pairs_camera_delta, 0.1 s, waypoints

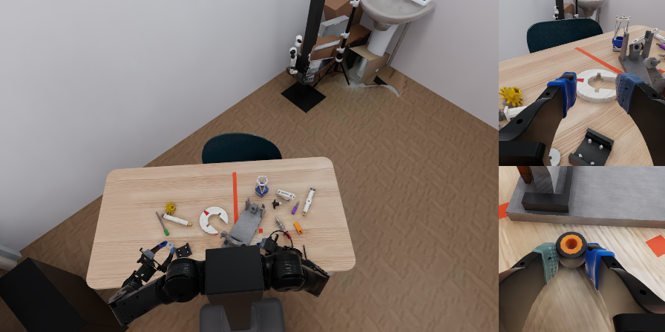R 35 365 1317, -78 -4 62, 41 -79 45, 25. L -314 316 1163, 57 -71 42, 82 49 -30, 37. Camera 1334, -1 -51 -86

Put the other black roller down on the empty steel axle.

R: position x=-1 y=+1 z=+0 rotation rx=-0.6 ry=-0.1 rz=-0.5 grip=-25 | L: position x=+0 y=+0 z=+0 rotation rx=+0.1 ry=-0.1 rz=-0.2 grip=+2
